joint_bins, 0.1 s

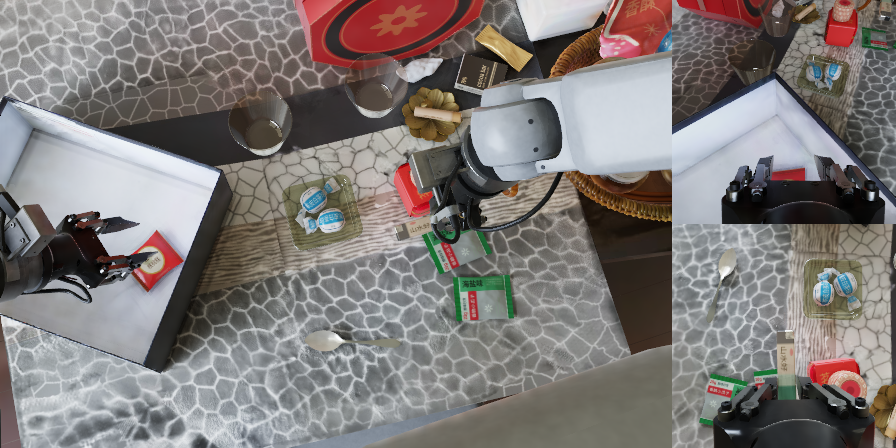R joints 28 39 -106 103 40 -28 -24, 352 -203 126, -1 17 -98, 100 -1 -1, 19. L joints 51 -56 -14 -85 12 18 70, 446 176 129, 16 -58 -80, -96 -29 2, 46. Camera 124 11 1200, 24 -8 -97, -31 -95 0

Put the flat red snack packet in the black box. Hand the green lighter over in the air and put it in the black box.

128 133 130 128 133 124 129 17 126 131 134 122 122 132 127 129
